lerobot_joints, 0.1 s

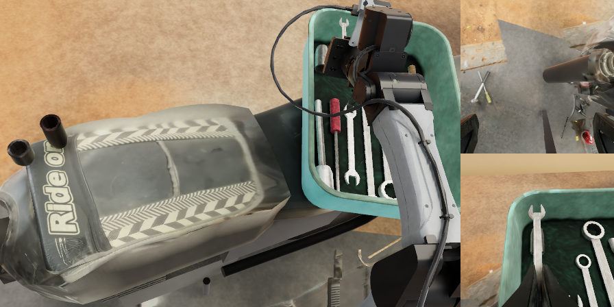R joints -11 103 104 -35 9 6, 505 -435 172, 77 -31 -56, -37 -93 1, 7. L joints 13 78 98 -83 5 13, 280 358 168, 46 1 -89, -1 -100 -2, 98. Camera 60 -7 752, 42 -24 -88, -26 -96 13
{"right_j1.pos": -11.4, "right_j2.pos": 102.9, "right_j3.pos": 103.8, "right_j4.pos": -35.4, "right_j5.pos": 8.9, "right_j6.pos": 5.5, "right_grip.pos": 7, "left_j1.pos": 12.8, "left_j2.pos": 77.9, "left_j3.pos": 98.2, "left_j4.pos": -83.2, "left_j5.pos": 5.4, "left_j6.pos": 12.6, "left_grip.pos": 100}

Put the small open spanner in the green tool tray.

{"right_j1.pos": -15.3, "right_j2.pos": 110.7, "right_j3.pos": 110.5, "right_j4.pos": -36.0, "right_j5.pos": 4.1, "right_j6.pos": 2.8, "right_grip.pos": 0, "left_j1.pos": 12.8, "left_j2.pos": 77.9, "left_j3.pos": 98.2, "left_j4.pos": -83.2, "left_j5.pos": 5.4, "left_j6.pos": 12.6, "left_grip.pos": 100}
